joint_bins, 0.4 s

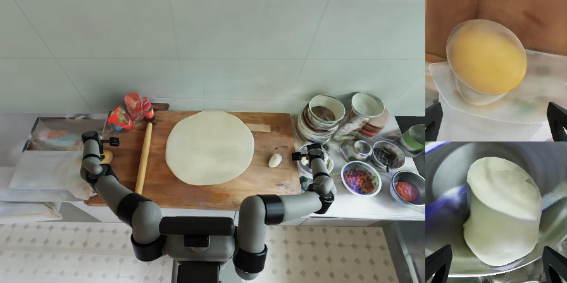R joints -41 59 -52 -60 -30 3 -42, 470 -559 50, 26 -36 -90, 96 3 26, 77. L joints -57 45 -57 -33 -17 -1 -64, 459 561 102, -4 23 -97, -95 -31 -3, 89. Camera -129 -49 1236, 51 2 -86, 2 -100 -1

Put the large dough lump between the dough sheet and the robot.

138 91 167 178 85 103 129 222 128 128 128 128 128 128 128 255
